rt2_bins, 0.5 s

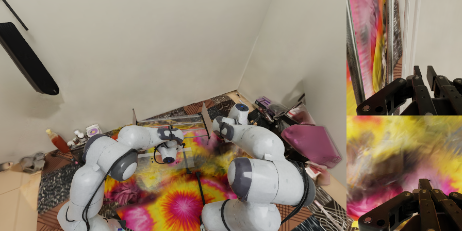R 462 -424 202, 6 1 -100, -2 100 1, 1. L 623 -75 152, 94 -8 -33, 34 8 94, 15. Camera -114 -43 1131, 66 -4 -75, -5 -100 1

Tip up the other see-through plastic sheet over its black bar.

0 123 166 103 128 131 128 255 75 126 145 129 129 128 212
